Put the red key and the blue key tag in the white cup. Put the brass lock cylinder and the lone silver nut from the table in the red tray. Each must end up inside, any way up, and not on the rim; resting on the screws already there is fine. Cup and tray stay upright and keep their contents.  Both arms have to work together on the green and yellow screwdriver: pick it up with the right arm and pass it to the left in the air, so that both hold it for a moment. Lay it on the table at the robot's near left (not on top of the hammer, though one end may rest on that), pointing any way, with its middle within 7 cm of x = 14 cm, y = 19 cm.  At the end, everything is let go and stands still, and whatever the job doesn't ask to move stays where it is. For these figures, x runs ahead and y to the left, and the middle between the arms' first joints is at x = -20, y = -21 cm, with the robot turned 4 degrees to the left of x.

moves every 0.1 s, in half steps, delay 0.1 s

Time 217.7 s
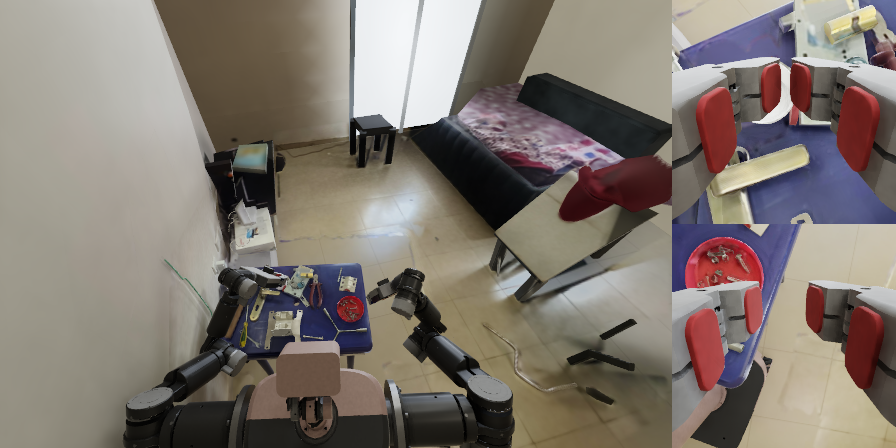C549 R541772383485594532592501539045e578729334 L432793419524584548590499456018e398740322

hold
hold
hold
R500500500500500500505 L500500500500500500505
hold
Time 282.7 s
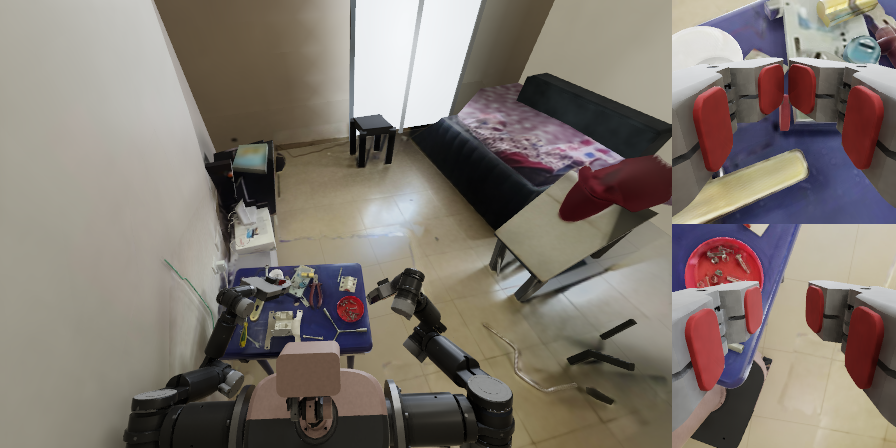C549 R541772383485594532592501539048e578729334 L435803418533576556587498451010e394754309

hold
hold
hold
hold
hold
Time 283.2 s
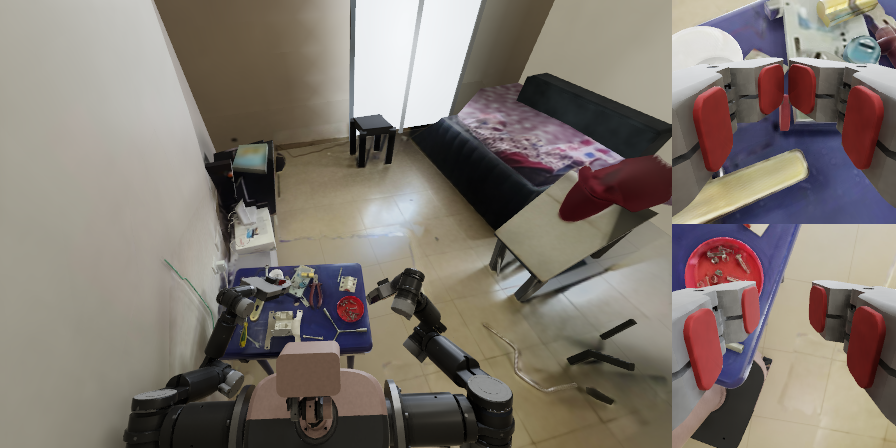C549 R541772383485594532592501539047e578729334 L435803418533576556587498451010e394754309

hold
hold
hold
hold
R500500500500500500505
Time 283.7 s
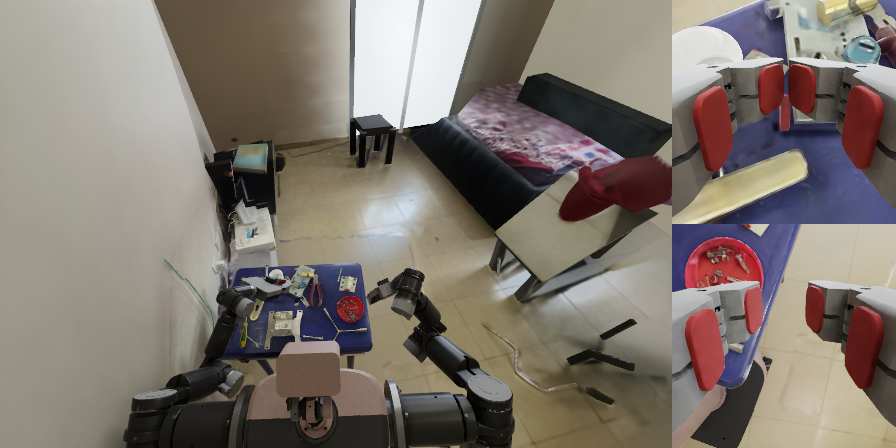C549 R541772383485594532592501539048e578729334 L435803418533576556587498451010e394754309

hold
hold
hold
hold
hold
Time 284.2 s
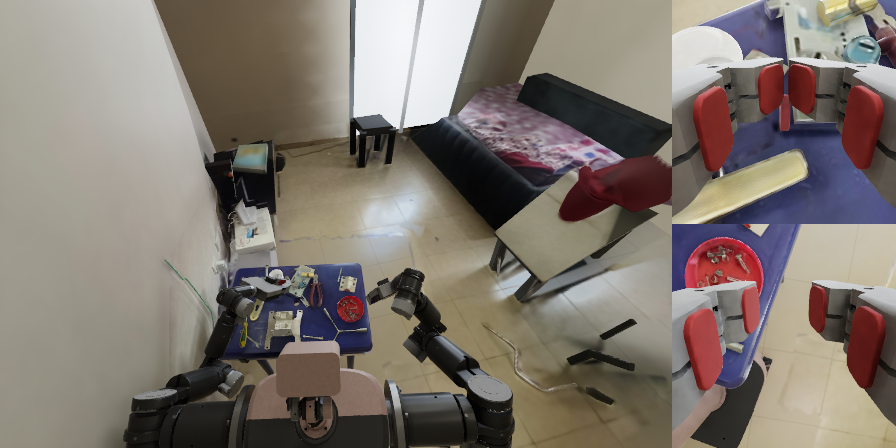C549 R541772383485594532592501539047e578729334 L435803418533576556587498451010e394754309

hold
R500500500500500500505
hold
hold
hold
